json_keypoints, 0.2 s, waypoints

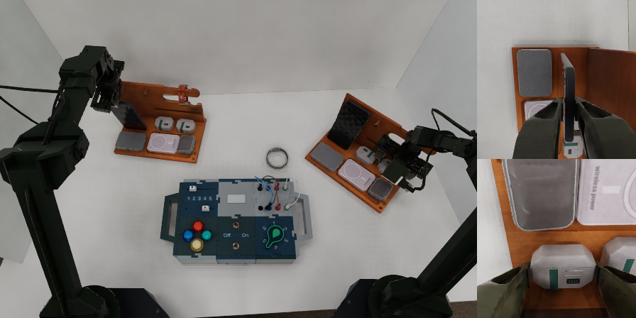R 379 -451 41, 12 -6 -99, 69 73 4, 61. L 553 343 170, 14 14 -98, 98 -17 12, 9. Camera -3 -1 871, 46 0 -89, -3 -100 -2
{"right": {"points": [363.8, -444.5, 160.2, 350.9, -480.6, 39.6, 406.2, -422.1, 43.0]}, "left": {"points": [536.3, 325.7, 287.3, 567.4, 340.2, 171.5, 539.2, 344.9, 168.1]}}

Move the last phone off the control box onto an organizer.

{"right": {"points": [361.8, -447.2, 156.3, 352.1, -478.9, 36.1, 399.0, -429.9, 38.5]}, "left": {"points": [535.9, 324.7, 297.0, 565.1, 340.5, 181.3, 545.5, 343.8, 178.5]}}
